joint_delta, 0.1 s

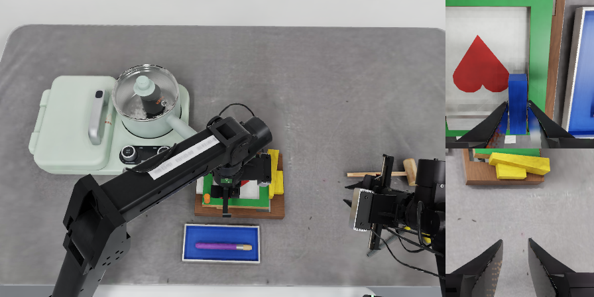R joints -9 54 52 -59 -29 -87, 237 -261 173, 45 37 -81, 89 -15 42, 22. L joints -49 123 109 -74 0 42, 280 -10 76, -1 0 -100, -100 2 1, 15. Camera 8 12 849, 44 -2 -90, 1 -100 3

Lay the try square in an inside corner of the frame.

R500500500500500500501 L499502502506499499485
